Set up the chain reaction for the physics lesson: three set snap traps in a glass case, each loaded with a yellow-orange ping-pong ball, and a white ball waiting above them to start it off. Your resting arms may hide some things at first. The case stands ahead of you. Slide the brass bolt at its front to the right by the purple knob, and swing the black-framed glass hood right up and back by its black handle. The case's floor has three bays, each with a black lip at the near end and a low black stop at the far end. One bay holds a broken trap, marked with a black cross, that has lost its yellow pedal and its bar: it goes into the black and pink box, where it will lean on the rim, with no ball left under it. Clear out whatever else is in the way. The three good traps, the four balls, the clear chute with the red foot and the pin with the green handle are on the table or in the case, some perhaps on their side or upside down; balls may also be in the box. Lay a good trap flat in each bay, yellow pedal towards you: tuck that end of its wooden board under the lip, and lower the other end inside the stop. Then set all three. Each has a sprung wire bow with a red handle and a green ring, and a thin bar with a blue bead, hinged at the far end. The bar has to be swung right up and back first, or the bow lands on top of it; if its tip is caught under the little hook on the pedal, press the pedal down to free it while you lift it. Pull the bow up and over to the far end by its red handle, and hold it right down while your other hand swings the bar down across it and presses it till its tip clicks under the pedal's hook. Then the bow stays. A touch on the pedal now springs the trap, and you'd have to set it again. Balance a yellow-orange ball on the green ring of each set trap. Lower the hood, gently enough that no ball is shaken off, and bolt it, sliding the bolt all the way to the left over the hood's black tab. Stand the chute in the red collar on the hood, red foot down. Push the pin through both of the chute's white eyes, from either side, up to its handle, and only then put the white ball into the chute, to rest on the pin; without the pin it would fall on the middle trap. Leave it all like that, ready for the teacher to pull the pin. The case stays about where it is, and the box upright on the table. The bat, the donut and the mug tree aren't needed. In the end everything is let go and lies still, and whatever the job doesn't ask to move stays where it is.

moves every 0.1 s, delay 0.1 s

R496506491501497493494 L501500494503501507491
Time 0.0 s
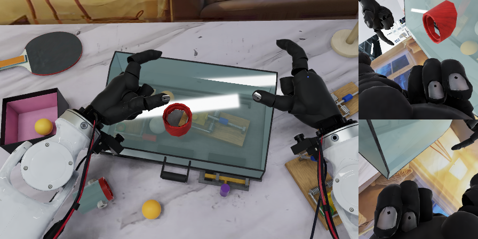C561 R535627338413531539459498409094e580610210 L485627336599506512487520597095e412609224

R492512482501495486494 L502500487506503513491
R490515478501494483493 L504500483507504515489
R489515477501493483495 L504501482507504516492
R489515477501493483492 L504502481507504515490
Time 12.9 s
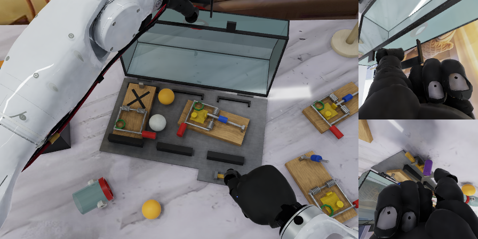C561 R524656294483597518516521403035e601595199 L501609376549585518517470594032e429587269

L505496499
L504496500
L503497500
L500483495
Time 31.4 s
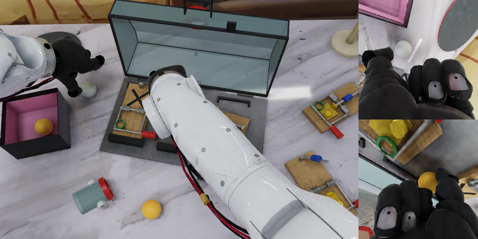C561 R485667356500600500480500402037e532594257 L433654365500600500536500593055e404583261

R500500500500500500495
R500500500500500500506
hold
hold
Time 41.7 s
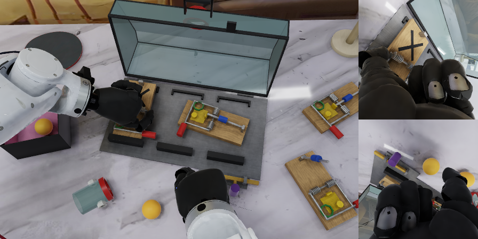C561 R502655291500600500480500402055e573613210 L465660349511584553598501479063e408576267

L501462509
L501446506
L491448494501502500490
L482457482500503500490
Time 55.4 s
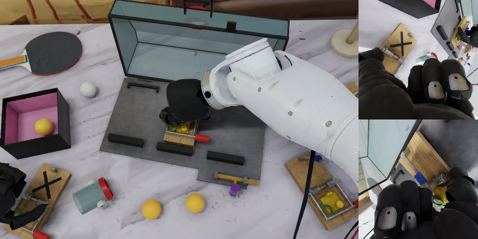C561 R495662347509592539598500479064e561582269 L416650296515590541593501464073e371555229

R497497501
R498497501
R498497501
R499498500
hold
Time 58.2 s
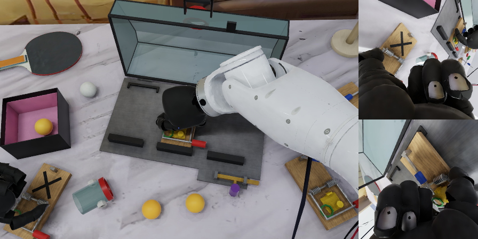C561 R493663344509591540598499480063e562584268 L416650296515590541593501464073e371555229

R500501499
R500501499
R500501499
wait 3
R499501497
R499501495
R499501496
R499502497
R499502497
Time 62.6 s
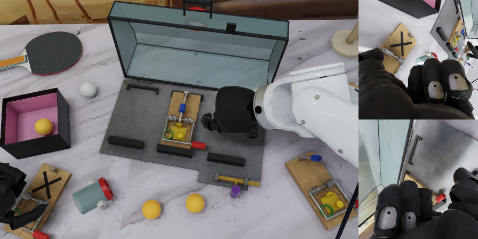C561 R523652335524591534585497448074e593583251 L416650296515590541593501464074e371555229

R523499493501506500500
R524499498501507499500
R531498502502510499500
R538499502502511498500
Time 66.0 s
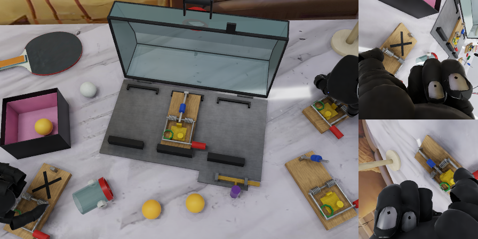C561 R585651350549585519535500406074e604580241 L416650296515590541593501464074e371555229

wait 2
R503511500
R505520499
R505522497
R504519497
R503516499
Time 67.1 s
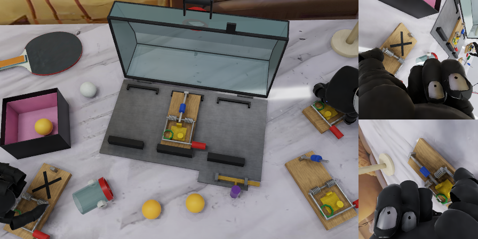C561 R588661350549585519535501406074e601583243 L416650296515590541593501464074e371555229

R501510499
R501510499
R501508499
R501505498
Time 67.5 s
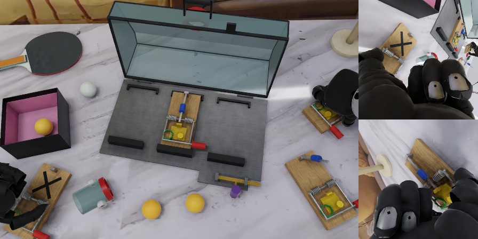C561 R589664351549585519535501406074e600583243 L416650296515590541593501464074e371555229

R500503498
R500502498500500499460
R500502499500500499460
R500502498500500500460
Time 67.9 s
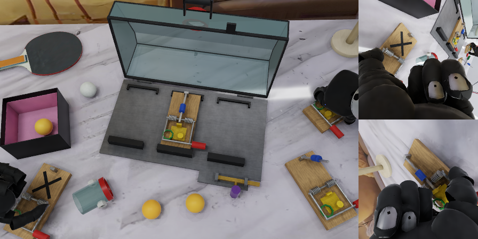C561 R589664351549585519535501406064e600584243 L416650296515590541593501464074e371555229

R500502499500500500460
R500502499499500500460
R500502499
R500502499
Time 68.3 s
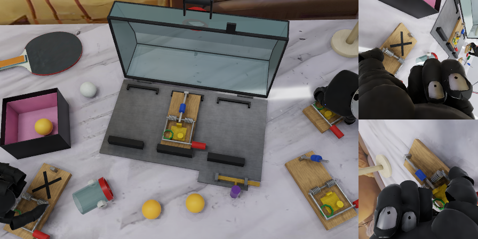C561 R589664351549585519535501406064e600584243 L416650296515590541593501464074e371555229

R500502499
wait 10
R495483499
R491465499500498500490
R474456503503494500490
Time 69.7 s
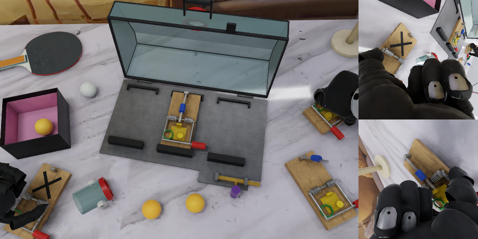C561 R588662349550585517535498406064e601583243 L416650296515590541593501464074e371555229

R461459504503491500490
R450465499502489501490
R452466497502490500490
R459475491502492500490
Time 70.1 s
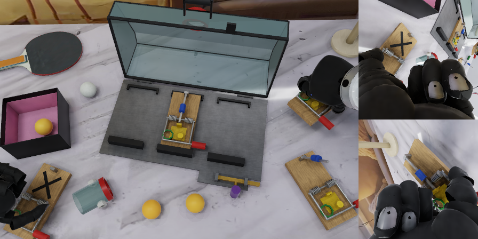C561 R572648349548584525546500411064e604580242 L416650296515590541593501464074e371555229

R464481488502493500490
R469487485501494500490
R469492481500494500490
R471495477500494500490
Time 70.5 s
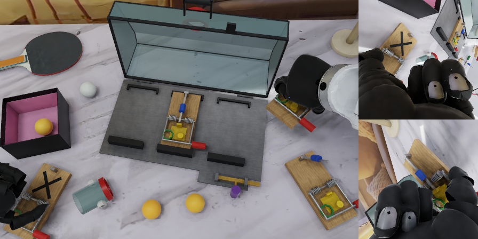C561 R558641344546584530555501416064e605579241 L416650296515590541593501464074e371555229

R472497475501495501490
R483498485501497501490
R483499484500497500490
R479498480501496499490
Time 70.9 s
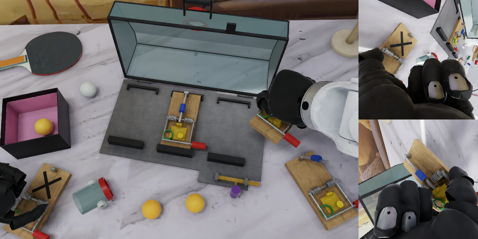C561 R549641336543584533560501420064e606580239 L416650296515590541593501464074e371555229

R471498475501494500490
R483499484500497500490
R483498486501497500490
R477498482501496500490
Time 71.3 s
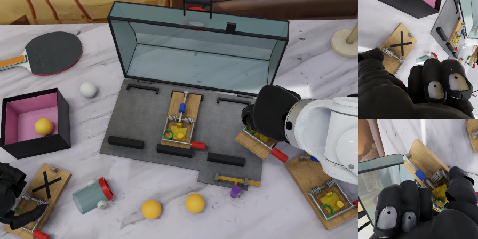C561 R541641328542583536564501423064e606581238 L416650296515590541593501464074e371555229

R469499476500494501490
R481498486501497501490
R478498496501496501490e491510503
R470498500501495500490
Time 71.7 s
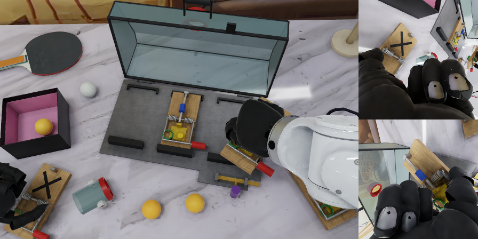C561 R531641322540583539568501427064e604583238 L416650296515590541593501464074e371555229

R462498500501494501490
R466498510501494500490
R470497521501495500490
R471496527501495500490
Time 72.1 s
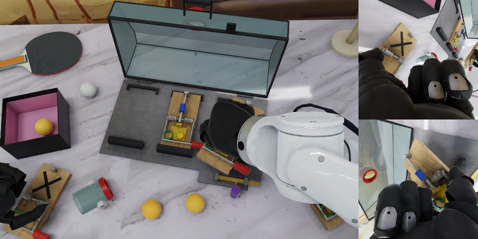C561 R518641324537583542574501433064e597587243 L416650296515590541593501464074e371555229

R483496517
R484496518501498500490
R478498523501496500490
R472496527502495500490
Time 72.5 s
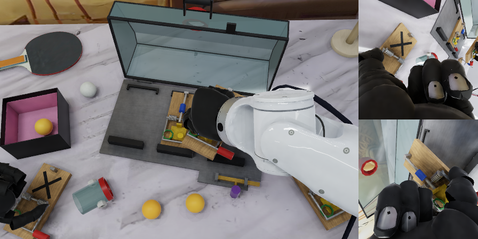C561 R510641331534583544578501437064e590589250 L416650296515590541593501464074e371555229

R484496518
R484497518501498500490
R477498522501496500490
R471497526501495500490
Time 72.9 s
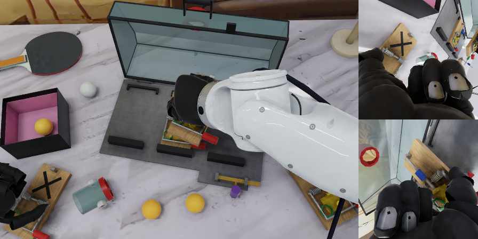C561 R502641339532582546581501442064e582588256 L416650296515590541593501464074e371555229

R483497518
R483500515501497500490
R475505515501495500490
R467506516501494500490
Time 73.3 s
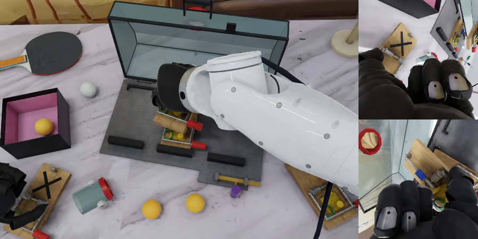C561 R493642346529582549585501447064e572587262 L416650296515590541593501464074e371555229

R467509513501494500490
R468512509501494499490
R469514506501494499490
R481507504501497500490
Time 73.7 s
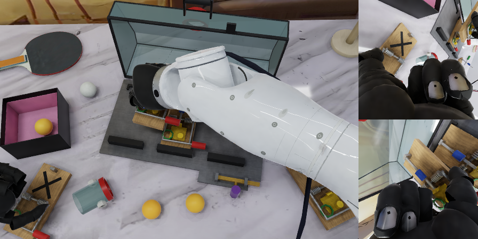C561 R480648350525582552589501455064e560585267 L416650296515590541593501464074e371555229

R484507503501497500490
R481510503501496500490
R478510501501496500490
R483508502501497500490
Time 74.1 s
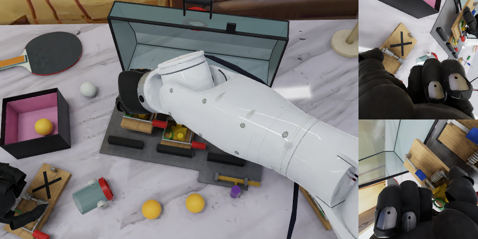C561 R472653350522582553592501460064e551585268 L416650296515590541593501464074e371555229

R487506503501497500490
R492502503
R496502503
R497504502
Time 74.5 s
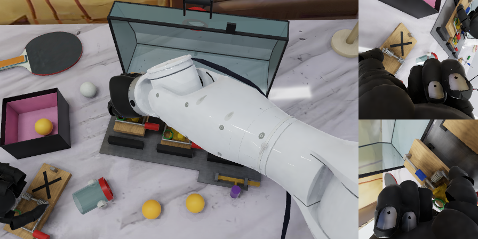C561 R467656351520581554593501464064e545584269 L416650296515590541593501464074e371555229

R498505501
R497506501
R497506501
R497506501
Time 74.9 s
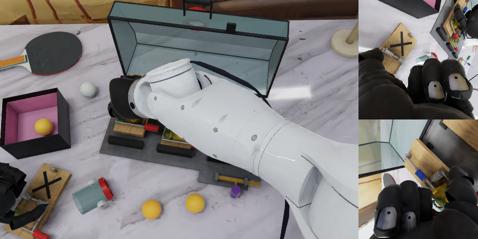C561 R467658351520581555593501464064e542584268 L416650296515590541593501464074e371555229

R498504501
hold
hold
R499498501
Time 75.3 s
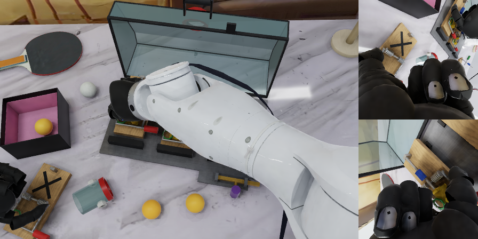C561 R466660351520581555593501463064e540584268 L416650296515590541593501464074e371555229

R498498501
R499498500
hold
hold
hold
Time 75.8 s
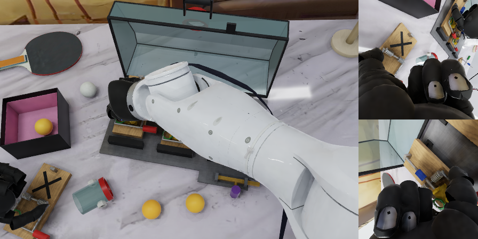C561 R466660351520581555593502464064e540584268 L416650296515590541593501464074e371555229

hold
hold
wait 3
R500504499
R500508497
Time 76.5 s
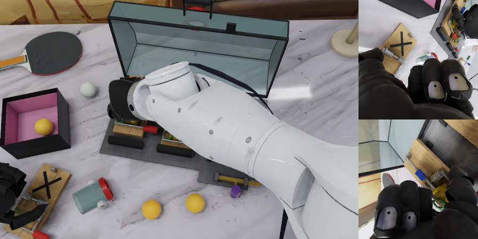C561 R466660351520581555593502463064e540584268 L416650296515590541593501464074e371555229

R499508494
R498507493499499499490
R498503493
R498501492
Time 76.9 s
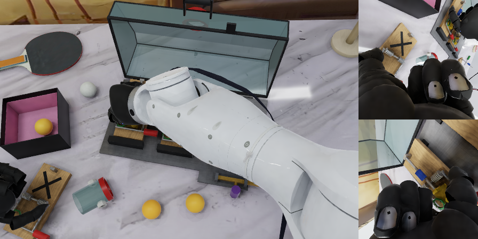C561 R466662349520581555593501464064e540585267 L416650296515590541593501464074e371555229

R498501494
R498501493
R498502490
R497503491
